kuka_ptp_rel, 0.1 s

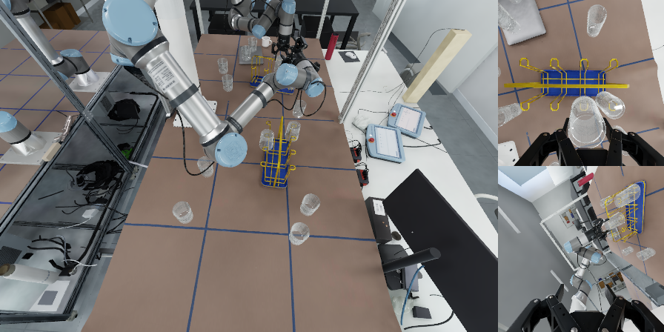R joints 61 -50 95 -141 225 5, 545 -76 507, -30 95 5, -49 -11 -86, 88. L joints -56 -127 -103 -71 -126 -121, 561 271 255, 0 0 -100, 97 -25 0, 71. Camera 403 -1122 1004, -2 57 -82, 100 5 1

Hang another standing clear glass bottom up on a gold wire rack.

R: GRIP(87.7)
L: PTP_REL {A1 0.34, A2 0.25, A3 0.45, A4 -0.91, A5 0.18, A6 -0.35}
L: GRIP(39.9)
